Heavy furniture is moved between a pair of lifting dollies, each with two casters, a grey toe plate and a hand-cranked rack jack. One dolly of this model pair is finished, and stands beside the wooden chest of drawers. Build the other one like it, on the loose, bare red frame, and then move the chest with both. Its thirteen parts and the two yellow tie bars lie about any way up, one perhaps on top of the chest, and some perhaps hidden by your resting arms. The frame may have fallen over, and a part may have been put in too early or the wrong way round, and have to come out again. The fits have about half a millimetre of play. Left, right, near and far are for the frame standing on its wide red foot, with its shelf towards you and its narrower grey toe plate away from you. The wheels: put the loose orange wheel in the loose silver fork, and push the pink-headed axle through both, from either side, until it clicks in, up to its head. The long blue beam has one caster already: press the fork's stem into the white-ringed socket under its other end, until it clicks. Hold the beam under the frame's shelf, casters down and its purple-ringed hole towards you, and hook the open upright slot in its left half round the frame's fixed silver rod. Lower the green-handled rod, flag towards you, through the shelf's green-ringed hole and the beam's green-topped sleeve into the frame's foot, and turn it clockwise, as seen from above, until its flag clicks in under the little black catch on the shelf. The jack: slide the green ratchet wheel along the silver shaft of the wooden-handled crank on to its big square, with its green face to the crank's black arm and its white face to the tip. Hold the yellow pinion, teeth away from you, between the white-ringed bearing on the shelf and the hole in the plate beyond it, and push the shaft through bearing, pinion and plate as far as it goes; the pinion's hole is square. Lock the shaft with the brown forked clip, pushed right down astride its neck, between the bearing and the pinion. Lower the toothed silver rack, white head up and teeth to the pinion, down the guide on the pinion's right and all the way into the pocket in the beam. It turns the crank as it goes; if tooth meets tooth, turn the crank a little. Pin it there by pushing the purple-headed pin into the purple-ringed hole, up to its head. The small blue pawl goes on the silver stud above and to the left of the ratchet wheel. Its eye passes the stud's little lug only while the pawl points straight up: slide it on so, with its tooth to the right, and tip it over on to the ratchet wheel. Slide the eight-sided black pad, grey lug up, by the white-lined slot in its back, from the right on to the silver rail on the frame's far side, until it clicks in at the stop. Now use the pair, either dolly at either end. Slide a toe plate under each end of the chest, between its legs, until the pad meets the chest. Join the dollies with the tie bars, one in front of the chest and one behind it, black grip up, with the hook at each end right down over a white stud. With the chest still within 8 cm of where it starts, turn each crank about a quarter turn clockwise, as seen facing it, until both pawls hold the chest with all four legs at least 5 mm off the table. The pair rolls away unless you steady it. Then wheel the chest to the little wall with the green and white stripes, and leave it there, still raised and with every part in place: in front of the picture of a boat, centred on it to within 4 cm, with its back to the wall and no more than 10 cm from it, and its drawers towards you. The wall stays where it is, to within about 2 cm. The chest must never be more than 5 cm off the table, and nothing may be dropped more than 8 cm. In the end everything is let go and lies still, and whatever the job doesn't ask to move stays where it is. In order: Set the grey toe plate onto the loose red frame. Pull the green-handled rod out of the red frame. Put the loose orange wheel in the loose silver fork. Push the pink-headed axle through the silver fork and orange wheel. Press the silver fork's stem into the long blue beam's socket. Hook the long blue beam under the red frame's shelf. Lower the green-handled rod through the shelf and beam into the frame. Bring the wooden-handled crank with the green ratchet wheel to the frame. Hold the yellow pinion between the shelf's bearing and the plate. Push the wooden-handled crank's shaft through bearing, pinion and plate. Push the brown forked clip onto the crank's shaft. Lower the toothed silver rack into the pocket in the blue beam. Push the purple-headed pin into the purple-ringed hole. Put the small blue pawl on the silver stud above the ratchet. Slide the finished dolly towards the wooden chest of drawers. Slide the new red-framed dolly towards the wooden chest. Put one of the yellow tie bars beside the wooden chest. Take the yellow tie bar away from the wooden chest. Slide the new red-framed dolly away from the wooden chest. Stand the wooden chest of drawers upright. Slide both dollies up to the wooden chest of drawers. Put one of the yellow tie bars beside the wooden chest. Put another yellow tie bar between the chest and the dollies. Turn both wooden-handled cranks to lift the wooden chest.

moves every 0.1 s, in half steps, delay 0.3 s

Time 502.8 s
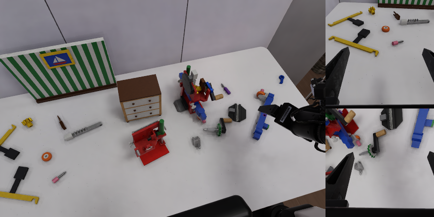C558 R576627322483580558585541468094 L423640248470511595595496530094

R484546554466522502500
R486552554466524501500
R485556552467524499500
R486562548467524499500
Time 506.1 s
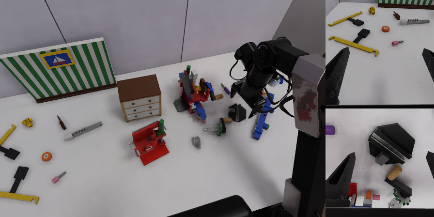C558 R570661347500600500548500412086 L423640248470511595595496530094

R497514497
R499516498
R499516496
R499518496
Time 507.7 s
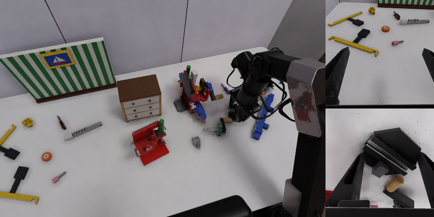C558 R569667345499600500549501413066 L423640248470511595595496530094

hold
R498480501 L503476511504506493460
R498460501502500501490 L508452523506512487460
R486432485510498501490 L517430547506520479460
R474414467516496501490 L522414561507522475478
R459406455523492500490 L528416573506524473491
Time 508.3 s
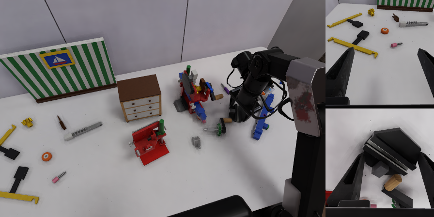C558 R569666345500600498549498413066 L423636250474510596596492526062

R455410449526490504490 L539424578506526473500
R452426452521488506490 L539444572502520478500
R454434459521488508490 L541460566499518481500
R454442465519490508490 L549468560499520483500
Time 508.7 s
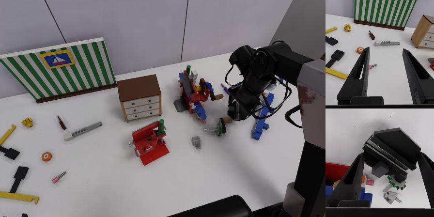C558 R562652338499600507552507415066 L428619261490504599595472511041

R449446468516488509490 L546470557499514483500
R444448471516486511490 L554474556499516483500
R441448472517486511490 L557476554501516484500
R439450474515486513490 L557480552499514483500
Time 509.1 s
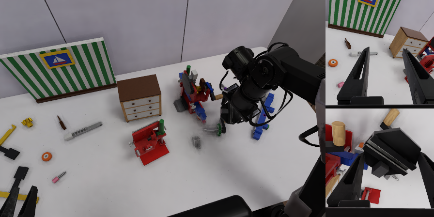C558 R552643331493598517558517420066 L436611272502503600591459499041

R437452473514484515490 L563484548498514485500
R436454475513484514490 L565486547498514485500
R437454473513484514490 L571490542498514485500
R435454472512486516490 L572494538498514485500
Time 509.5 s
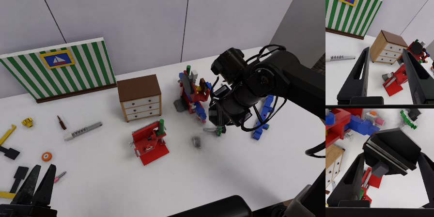C558 R541636325485596523564527428066 L447606281512501599585448490041

R438456471512486516490 L575496537498514485500
R438456469509486517490 L576498531498512487500
R438454469509486517490 L579502528498512487500
R438456469509486517490 L581504524496514486500
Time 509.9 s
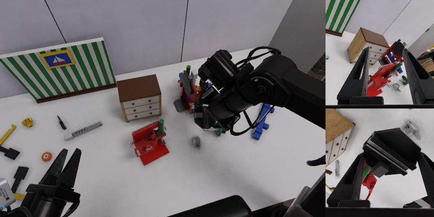C558 R528630320475593527568537436066 L460603288521499598577439482041

R441454466509486517490 L580508519496514486500
R444454465509486517490 L581510514498512487500
R449454466509488517490 L576512510498512487500
R467466478507492512490 L552512507496508493500
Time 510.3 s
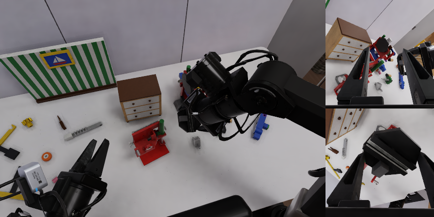C558 R517622314463589528569546445066 L474603292530498595569431477041

R477468481505494512490 L541510504497506495500
R478468483505496512490 L539506501498506493500
R478468481505496512490 L538504499498506493500
R484470485505496510490 L533506501499504496500
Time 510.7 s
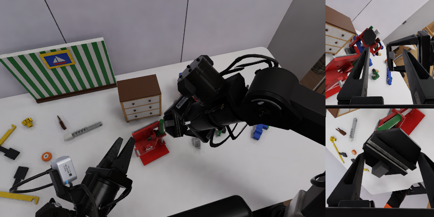C558 R509617308454584528569553451066 L485605294535497594563426475041

R487474488506498508490 L527504502499504496500
R488478490504498507490 L521504500
R490480491504498507490 L519502499499502496500
R492480491504498507490 L519500499
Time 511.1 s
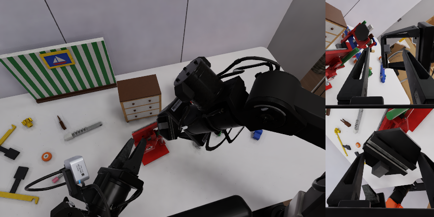C558 R505614305450582528568557454066 L491605293538496592559424473041

R492480491502498507490 L518502501499502496500
R494480492502498507490 L516502501
R497482495 L511500499
R499486498 L506500500
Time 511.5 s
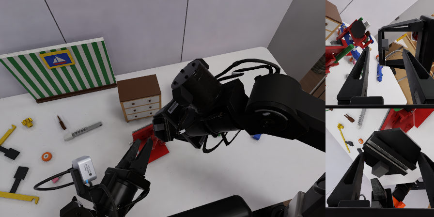C558 R503612304447580528567560455066 L494606293539496592557422473041

R500488500
R502488499
R502490499
R502490499
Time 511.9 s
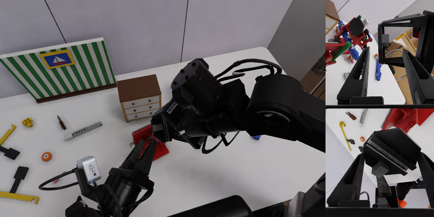C558 R503611303446579528566561456066 L495606293539496592556422472041

R502492499
R502494501
hold
hold
hold
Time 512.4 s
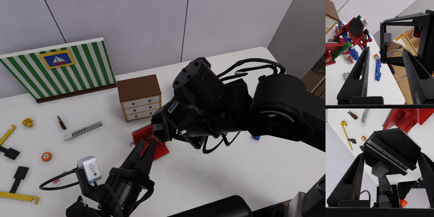C558 R503610303445579528566562456066 L496606293539496592556422472041

hold
L504498514501502498493
L510496524501502498493
L510498528501502498500
L512502524
L506504516
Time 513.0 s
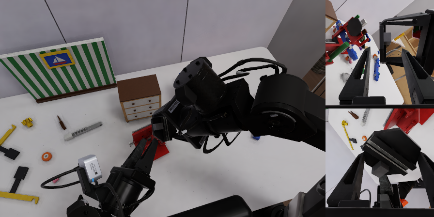C558 R503610303445578528565562456066 L497605295540495591555421471035

L505504512
L504502514
L506502516
L506502516
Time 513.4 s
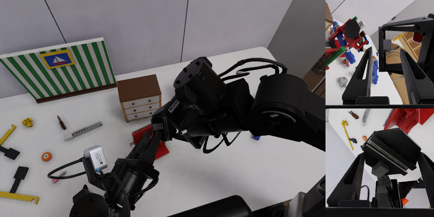C558 R503610303445578528565562456066 L498605298541494591554421471035

L506504516
L503504511
L501504504
L499504502499500502465
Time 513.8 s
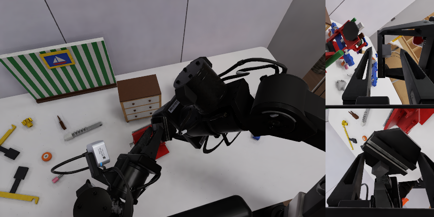C558 R503610303445578528565562456066 L499604301541494591553421471035

L499502502499500502465
L498502501499500502479
L500502500500502500484
L500500500500502500484
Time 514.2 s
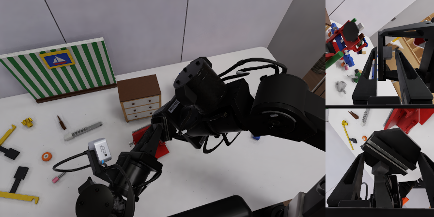C558 R503610303445578528565562456066 L499605301540494591554421471017

L500502500500500500484
hold
hold
hold
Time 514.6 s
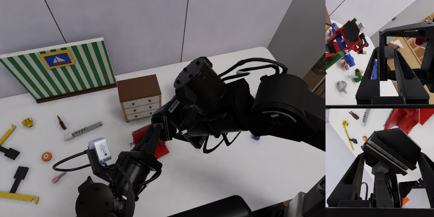C558 R503610303445578529565562456066 L499605301541494591554421471017

hold
R498500499500500500514
R498500499500500500512
R500500500500500500510
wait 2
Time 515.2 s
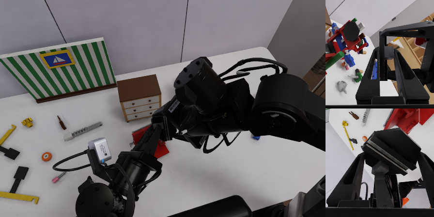C558 R503610303445578529565562456077 L500605302541494591554421471017

hold
R510488495
R520474489
R525462486
R525456485
R515472490
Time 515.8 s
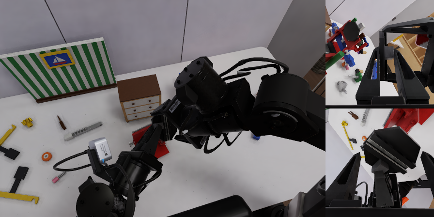C558 R504609302446579528566561456077 L500605302541494591554421471017

R506486495
hold
hold
hold
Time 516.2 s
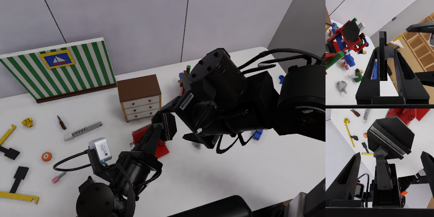C558 R508603301444578528565562456077 L500605302541494591554421471017

hold
R505504504508494494460
R510508507514488489460
R516512509521482485471
R520516510524478484491
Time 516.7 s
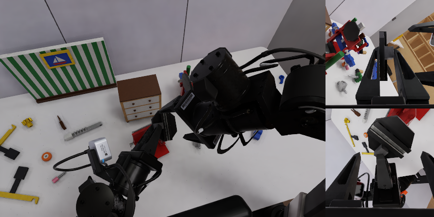C558 R508603301445578529566562458064 L500605302541494591554421471017

R521514506525476485500 L484480506503500509490
R520512504526476483500 L470462510507500519490
R520512504524474482500 L466444517509502528490
R516512501524474482500 L471432521510506530490
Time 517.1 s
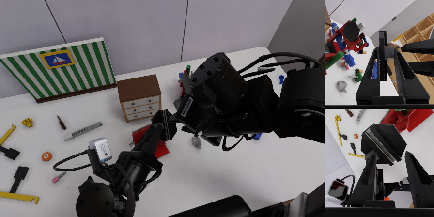C558 R511606302449579533578559480036 L500606302541496591556422471017

R516514501524474484500 L487444523507512533490
R517514499524474484500 L501456525502514534490
R516514501522474482500 L515470525501516534490
R515514498522474482500 L524476526499518531490
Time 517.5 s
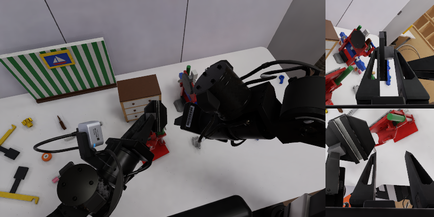C558 R514608303452579537587550505036 L495597306547502588570438464017

R511514497522474482500 L531488528497522530490
R512514495522472482500 L537502530495522530490
R509514497522472482500 L540512528493524529490
R511514497522472482500 L542518527493526529490
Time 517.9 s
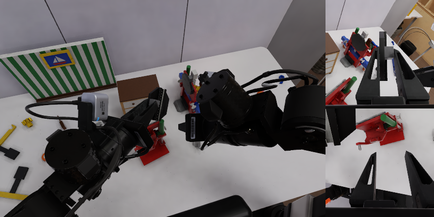C558 R516611303455579541589535529036 L500591310557513581576455454017

R510514495520472481500 L542526527493526529490
R510514495520474481500 L542534527492526527490
R506514495522472482500 L540548526492526527490
R506514493520472481500 L540556528492526527490
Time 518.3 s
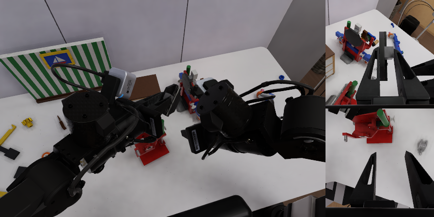C558 R518614303457579544584517551036 L507594314567528569574468441017

R506514493520472481500 L536568527491528529490
R504514495520472481500 L531574530494528527490
R504512495520474483500 L520582531495524525490
R504512495517476484500 L512586531496522526490
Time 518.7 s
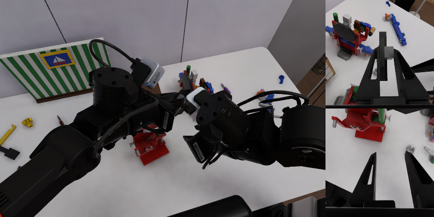C558 R519616302458578547573497569036 L515602317572543554566479428017

R504508495512482489500 L507568525496516520490
R501508496512484489500 L496566526499514518490
R501508496514484487500 L488566526503514518490
R501508496512484489500 L484564526503512518490
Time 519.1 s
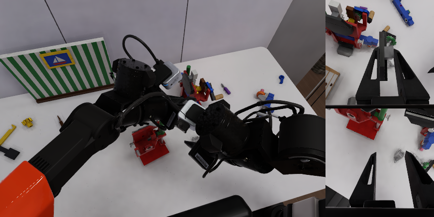C558 R519618301459577549559482579036 L518616322572555543557488419017

R501506496509488492500 L488546519500508513490
R501506498509488492500 L483530508500506508490
R499506496511486491500 L477522501502504507490
R501506496509488490500 L473518498502502507490
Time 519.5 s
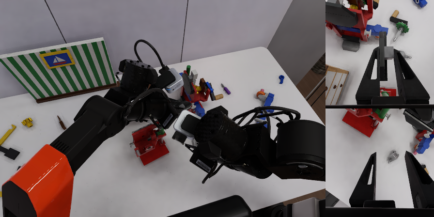C558 R519619300459576551549471582036 L516626327569562538551496414017

R501506496509490492500 L476510497
R501506498506492493500 L482504499503502503490
R499508498512484489500 L488500499
R497510497518476482500 L496498499
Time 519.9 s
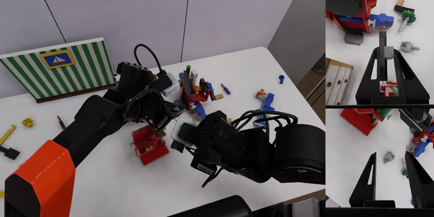C558 R519620300459575552540463584036 L512630327567564537550499413017

R496514493518474480500
R496514493518474480500
R495512496513482485500
R499508498504494493500
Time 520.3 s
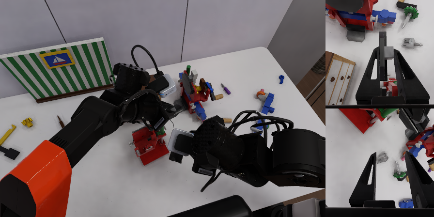C558 R518622299459574554523451584036 L511631327566565538549500413017

R500504500
hold
hold
hold
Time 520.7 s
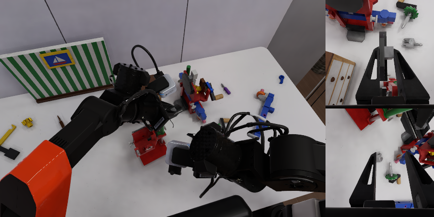C558 R518622299459573555514446583036 L511631327566565538549500413017

hold
R497506497509488492500
R493510496517476484500
R492512493521472479500
R492512493521474479500
R490512493518474480500
R488514492519472478500
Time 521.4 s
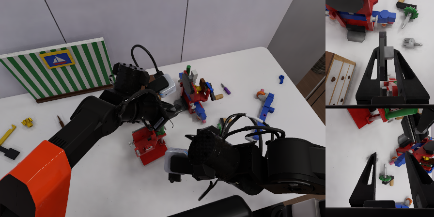C558 R517623298459572557497437578036 L510630327566564538549500413017

R487512494521472479500
R485512494521474479500
R485514494521474477500
R483514493519474477500
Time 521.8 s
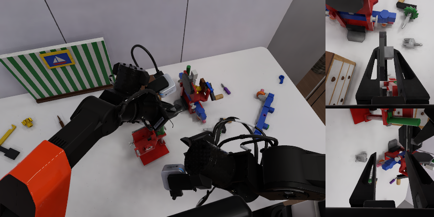C558 R515625297458569559473429565036 L510630327566564538549500413017

R483514493519474477500
R483512495521474477500
R481514494521476477500
R481514494521476477500
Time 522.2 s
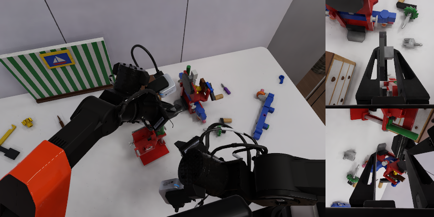C558 R512626296458567561451426547036 L510630327566564538549500413017

R479516494521476477500
R479514494521476477500
R476514495521476477500
R475514495522476475500
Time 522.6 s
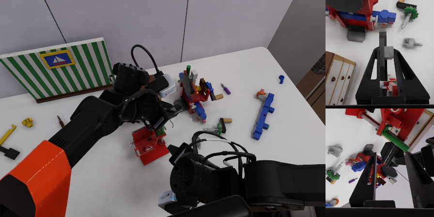C558 R508628295457564564433430525036 L510630327566564538549500413017

R474516496522478475500
R474516496522478475500
R472514496522478475500
R470514495522478475500
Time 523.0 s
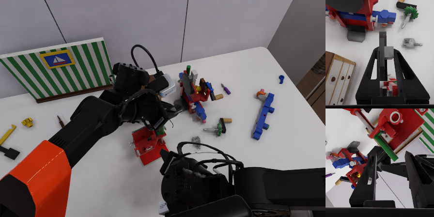C558 R504630294457561567420440502036 L510630327566564538549500413017

R470516497522478475500
R467516499522480475500
R466516501522482475500
R465516500522480475500
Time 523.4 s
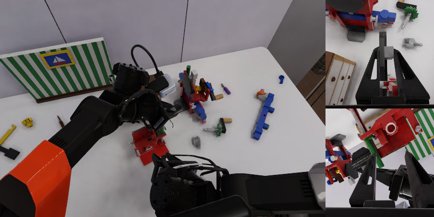C558 R499632294456557569412457480036 L510630327566564538549500413017

R468518503522482475500
R472516502518486480500
R475514501515490484500
R479512500512492487500
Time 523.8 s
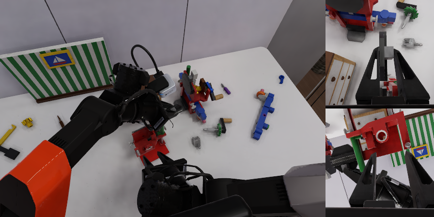C558 R493634295457554572410478462036 L510630327566564538549500413017

R483510501510492488500
R485510502507492490500
R484508504509494490500
R484508504509494490500
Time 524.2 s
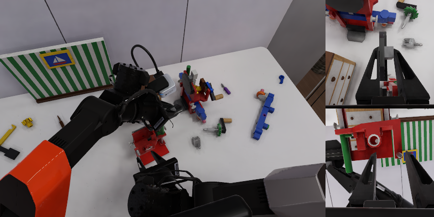C558 R490637295457552574411492455036 L510630327566564538549500413017

R489508503506496493500
R493504502
hold
hold
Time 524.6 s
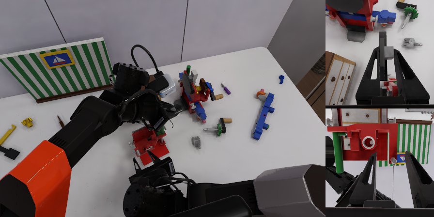C558 R487638295457550575413500451036 L510630327566564538549500413017

hold
R492506512500502500490 L502498494498502499490
R486512521499502502490 L503496490
R485516523499504502494 L505494491501502498490
R490514520 L505492491501502498490
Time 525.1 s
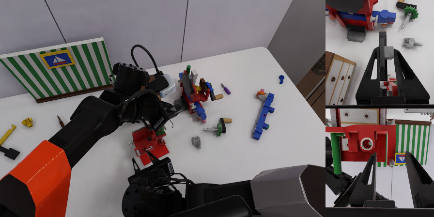C558 R487638295457550575413500451031 L511630327567564537549500413017

R491512516 L500494494
R493510517 L497496497
R494510515 L494498498
R494510515 L494498498
